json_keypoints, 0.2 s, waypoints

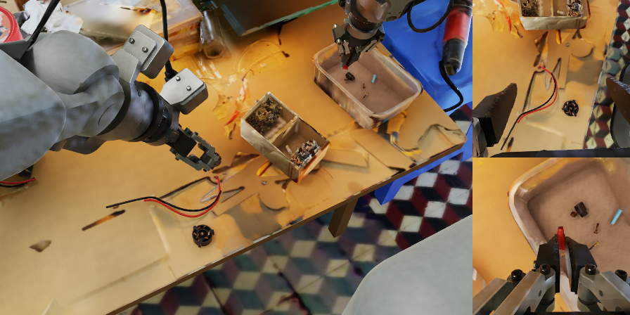R 566 -287 89, 19 -7 -98, -35 -94 0, 10. L 430 91 225, 16 -44 -88, -94 -34 0, 79. Camera 29 231 845, 48 -25 -84, -45 -89 0
{"right": {"points": [542.5, -278.4, 206.2, 571.0, -273.0, 88.8, 560.6, -300.9, 88.8]}, "left": {"points": [410.6, 144.0, 331.3, 382.8, 74.2, 225.4, 476.4, 107.7, 225.4]}}

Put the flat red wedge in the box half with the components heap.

{"right": {"points": [529.4, -254.2, 207.3, 556.2, -253.5, 89.9, 549.2, -272.2, 89.9]}, "left": {"points": [410.4, 144.2, 331.1, 382.3, 74.2, 225.1, 476.7, 108.1, 225.2]}}
